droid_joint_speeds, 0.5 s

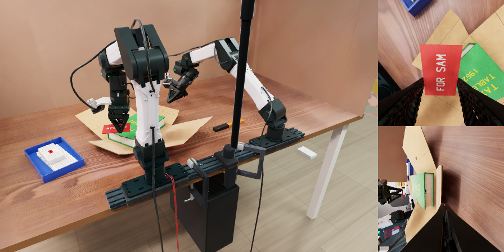R joints 14 144 120 -63 -52 -10, 449 -7 62, -15 78 -61, 34 -54 -77, 0. L joints 3 83 59 -65 -5 -67, 238 281 109, 1 8 -100, 94 -33 -1, 59. Camera -592 453 565, 76 -42 -49, -48 -88 0

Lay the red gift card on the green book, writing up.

[0.00, 0.00, 0.00, 0.00, 0.00, 0.00, 1.00, -0.32, 0.32, 0.36, -0.05, 0.00, -0.11, 0.80]
